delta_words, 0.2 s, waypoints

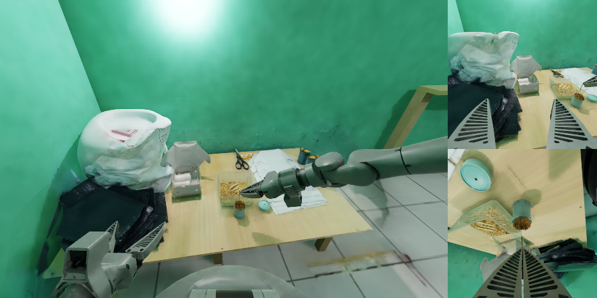R 79 539 511, -71 62 33, -42 0 -91, 0. L -228 447 301, 2 37 93, 100 0 -2, 119. Base. Camera 678, 0 54 84, 100 0 0

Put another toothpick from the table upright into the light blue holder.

R right 2 down 1 away 1 L right 0 close 1 B500500500
